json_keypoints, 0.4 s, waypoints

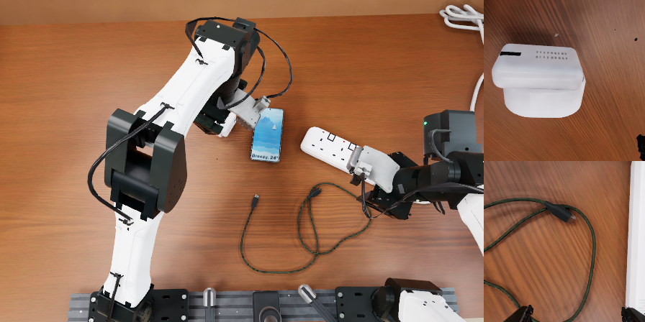R 218 -206 141, 19 37 -91, 88 -47 -1, 45. L 411 92 87, 0 19 -98, -90 43 9, 88. Camera 59 24 770, 33 2 -94, -1 -100 -2
{"right": {"points": [195.6, -250.0, 249.9, 189.3, -190.6, 140.9, 246.5, -221.0, 140.3]}, "left": {"points": [411.7, 69.9, 205.4, 362.8, 115.4, 92.1, 459.5, 69.0, 82.9]}}

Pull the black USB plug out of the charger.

{"right": {"points": [195.6, -250.0, 249.8, 189.1, -190.4, 140.9, 246.8, -221.1, 140.3]}, "left": {"points": [428.7, 106.5, 248.7, 367.6, 108.7, 132.2, 463.1, 58.2, 131.2]}}
